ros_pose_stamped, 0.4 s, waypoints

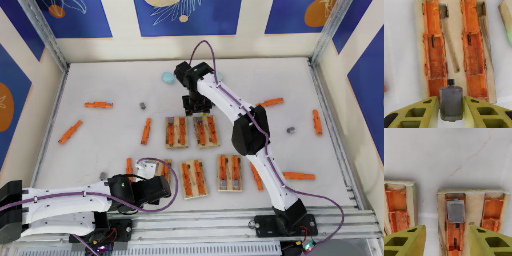R 415 -25 68, 8 0 -100, 10 -99 1, 36. L 125 139 55, 47 -13 -87, -15 -99 7, 19. Camera -178 -4 954, 51 0 -86, -3 -100 -2
right_pose: {position: {x: 0.4154, y: -0.0250, z: 0.0683}, orientation: {x: 0.998, y: 0.052, z: 0.042, w: 0.001}}
right_gripper: {position: 0.0363}
left_pose: {position: {x: 0.1247, y: 0.1394, z: 0.0552}, orientation: {x: 0.966, y: -0.062, z: 0.245, w: 0.052}}
left_gripper: {position: 0.0188}

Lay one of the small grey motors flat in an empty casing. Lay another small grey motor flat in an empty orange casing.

right_pose: {position: {x: 0.4111, y: -0.0331, z: 0.0539}, orientation: {x: 0.998, y: 0.058, z: 0.020, w: 0.006}}
right_gripper: {position: 0.0365}
left_pose: {position: {x: 0.1296, y: 0.1454, z: 0.0444}, orientation: {x: 0.963, y: -0.047, z: 0.261, w: 0.040}}
left_gripper: {position: 0.0066}
